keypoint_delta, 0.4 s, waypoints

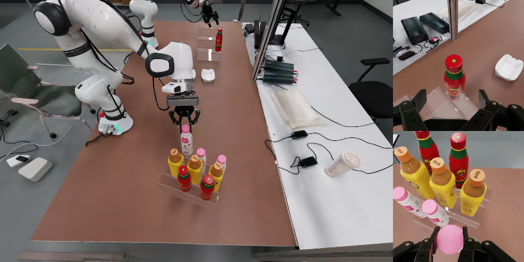R -47 624 467, 4 84 -54, -100 0 -6, 40. L 155 649 1597, 45 69 -56, -76 -2 -65, 82. Camera 930, 0 80 59, 100 0 0

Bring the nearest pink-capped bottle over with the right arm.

R507497499461501500539501505 L496499501494507501503502504
